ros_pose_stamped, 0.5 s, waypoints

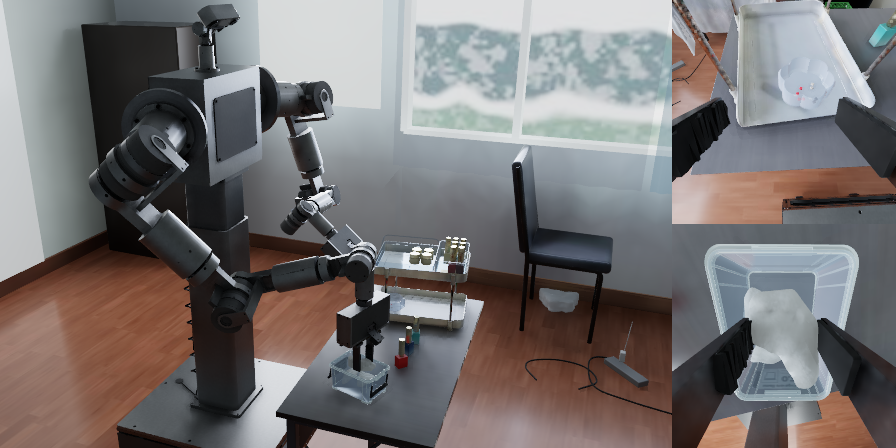R 499 -263 89, 0 0 -100, -33 -94 0, 45. L 352 249 101, 76 -3 -65, -4 -100 1, 79. Camera 941 -1675 1004, -32 88 -34, 94 34 0
right_pose: {position: {x: 0.4985, y: -0.2632, z: 0.0887}, orientation: {x: 0.986, y: -0.166, z: 0.001, w: 0.002}}
right_gripper: {position: 0.0450}
left_pose: {position: {x: 0.3519, y: 0.2493, z: 0.1011}, orientation: {x: 0.908, y: -0.015, z: 0.420, w: 0.010}}
left_gripper: {position: 0.0795}

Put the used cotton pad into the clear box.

right_pose: {position: {x: 0.4984, y: -0.2627, z: 0.0628}, orientation: {x: 0.986, y: -0.166, z: 0.000, w: 0.001}}
right_gripper: {position: 0.0424}
left_pose: {position: {x: 0.3520, y: 0.2494, z: 0.1010}, orientation: {x: 0.907, y: -0.015, z: 0.420, w: 0.010}}
left_gripper: {position: 0.0797}
